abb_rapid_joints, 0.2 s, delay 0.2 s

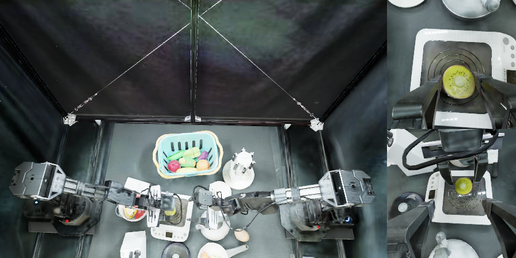R joints 1 -5 37 -41 1 47, -17 0 165, -2 83 -56, 100 -4 -8, 62. L joints 0 -2 46 6 7 -6, 0 79 60, 0 -61 -79, -100 1 0, 41. Camera -217 -6 1227, 45 0 -89, 2 -100 1
T_ROB_R: MoveAbsJ [1.3,-4.6,36.6,-40.7,0.9,47.1], vmax, fine, tool0;
T_ROB_R: g_MoveTo 61.6;
T_ROB_L: MoveAbsJ [-0.3,-2.0,46.2,6.0,6.8,-6.3], vmax, fine, tool0;
T_ROB_L: g_MoveTo 41.3;

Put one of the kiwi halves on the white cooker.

T_ROB_L: MoveAbsJ [-0.2,-2.1,45.9,5.3,7.1,-5.7], vmax, fine, tool0;
T_ROB_L: g_MoveTo 61.6;
